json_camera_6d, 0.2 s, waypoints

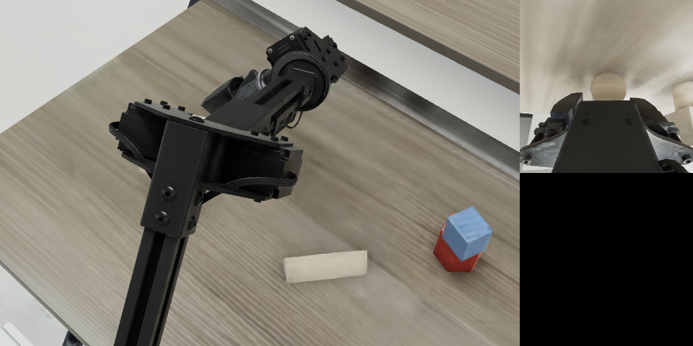R -54 -52 787, -68 31 66, -27 73 -63, 45. Camera 595, 0 -65 -76
{"arm": {"position": [-0.054, -0.052, 0.787], "rotation": [0.677, 0.607, 0.417, -0.271, 0.731, -0.626], "gripper": 0.045}}

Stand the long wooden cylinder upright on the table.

{"arm": {"position": [-0.058, -0.048, 0.791], "rotation": [0.679, 0.601, 0.422, -0.262, 0.735, -0.625], "gripper": 0.041}}
